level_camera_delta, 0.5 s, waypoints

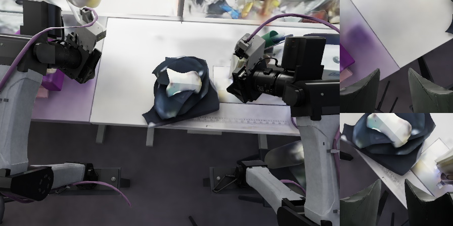R 183 534 273, -55 65 53, 70 1 72, 35. L -245 548 327, 23 85 48, 79 13 -60, 41. Camera 818, 0 94 33, 100 0 0

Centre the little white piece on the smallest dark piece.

R500500500500500500499 L661547495510471485496
